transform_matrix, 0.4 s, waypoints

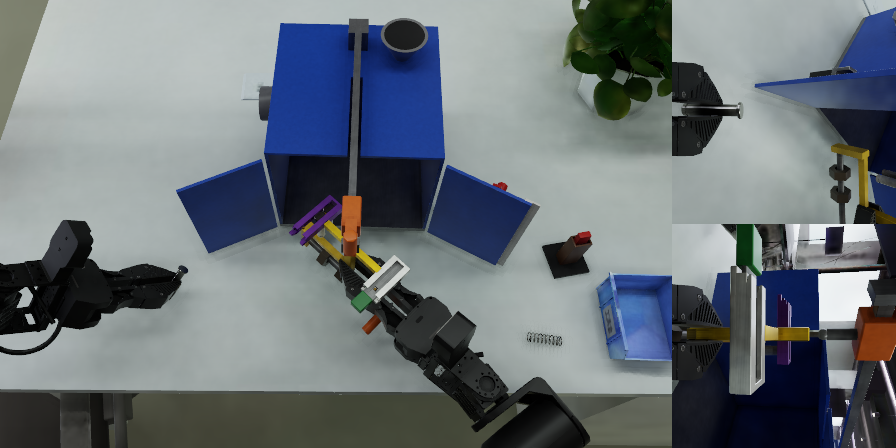R 490 -2 100, 71 71 -5, 71 -71 0, 12. L 477 282 53, 38 -58 -72, -81 -58 4, 11. Camera 159 4 871, 46 2 -89, 1 -100 -1
right matrix: 0.037 0.707 0.706 0.490 0.037 -0.707 0.707 -0.002 0.999 -0.001 -0.052 0.100; gripper: 0.012
left matrix: 0.440 -0.814 0.379 0.477 -0.574 -0.580 -0.579 0.282 0.691 0.038 -0.722 0.053; gripper: 0.011

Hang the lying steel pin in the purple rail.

right matrix: 0.037 0.707 0.706 0.491 0.037 -0.707 0.706 -0.002 0.999 0.000 -0.052 0.100; gripper: 0.000
left matrix: 0.252 -0.845 0.471 0.473 -0.373 -0.534 -0.758 0.187 0.893 0.015 -0.450 0.081; gripper: 0.000
